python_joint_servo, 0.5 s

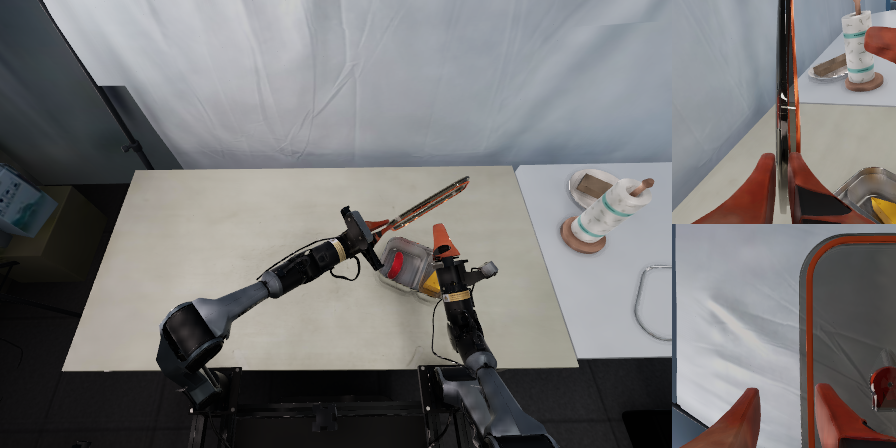R joints 2 56 -12 -9 -59 80, 285 -252 345, 92 18 34, 38 -27 -88, 32. L joints -51 101 -71 27 -18 -12, 327 -141 295, 53 -84 -16, -84 -48 -26, 7. Camera -89 -26 1020, 50 0 -86, -1 -100 -1
right.servo_j([0.039, 0.981, -0.215, -0.165, -1.025, 1.392])
right.gripper.move(0.032)
left.servo_j([-0.889, 1.754, -1.239, 0.475, -0.310, -0.201])
left.gripper.move(0.007)

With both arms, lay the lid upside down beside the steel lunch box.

right.servo_j([0.140, 1.248, -0.421, -0.041, -1.065, 1.309])
left.servo_j([-0.892, 1.752, -1.252, 0.478, -0.323, -0.211])
left.gripper.move(0.000)
